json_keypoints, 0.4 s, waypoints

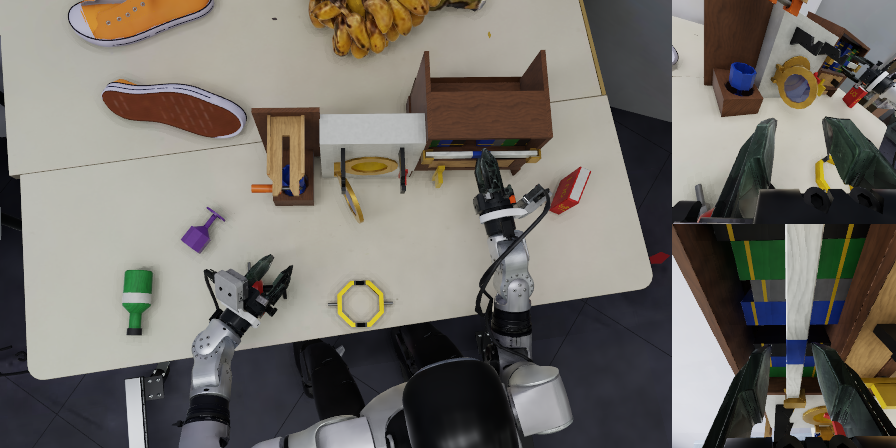R 385 -191 158, 100 -2 1, 1 0 -100, 35. L 284 183 130, 66 -73 -16, -63 -66 42, 41. Camera 140 118 1106, 19 -4 -98, -21 -98 0
{"right": {"points": [264.9, -188.5, 156.3, 384.5, -191.5, 185.3, 385.2, -191.2, 130.5]}, "left": {"points": [204.2, 270.8, 148.8, 264.7, 163.0, 142.8, 302.9, 202.9, 117.5]}}

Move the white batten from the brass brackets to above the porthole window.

{"right": {"points": [272.3, -189.1, 154.8, 392.0, -192.0, 181.7, 392.6, -191.9, 130.4]}, "left": {"points": [204.2, 271.3, 148.5, 264.1, 163.0, 142.9, 302.9, 203.2, 117.2]}}
